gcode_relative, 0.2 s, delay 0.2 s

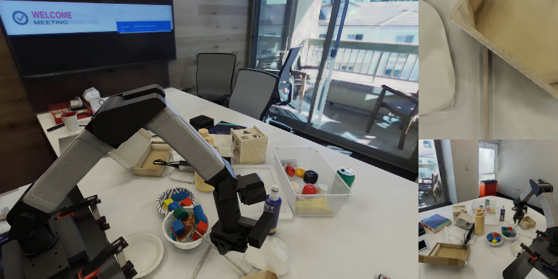R 365 -215 70, 5 -24 -97, -97 -23 0, 28. Camera 55 -509 633, 58 67 -46, 75 -66 -1

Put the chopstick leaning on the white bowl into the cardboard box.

G91 G1 X0.1 Y0.2 Z-12.3 A0.1 B0.1 C-0.1 S27.8
